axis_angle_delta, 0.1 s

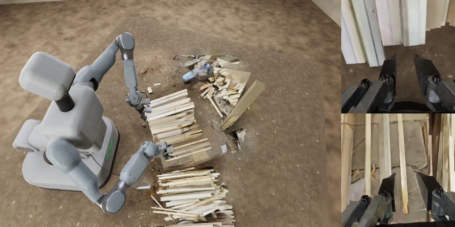R 517 -17 197, 50 18 -85, 34 -94 0, 28. L 280 258 252, 10 2 -99, 24 -97 0, 22. Camera 527 -469 1508, -3 53 -85, 100 5 0

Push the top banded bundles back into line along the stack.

right position: -0.2 0.1 -0.1; rotation: 0.07 0.98 -0.17 0.2; gripper: 2.9
left position: -2.7 0.9 -0.3; rotation: 0.24 0.87 -0.42 0.7; gripper: 2.1
